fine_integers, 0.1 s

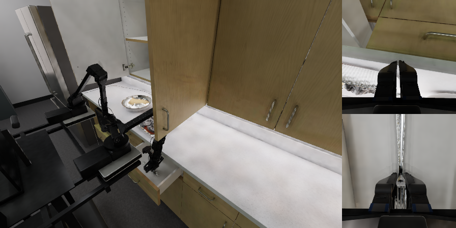R 199 -296 -137, 2 32 -95, 100 1 3, 14. L 237 81 14, 53 -16 -84, 1 98 -18, 3. Camera -228 -897 780, 61 59 -52, 70 -72 0
19921,-29638,-13650,-20440,-20648,-3652,1443,23714,8059,1366,-505,25778,-2325,294

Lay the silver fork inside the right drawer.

18727,-29183,-13743,-20259,-20480,-3429,0,23710,8060,1361,-503,25783,-2320,300
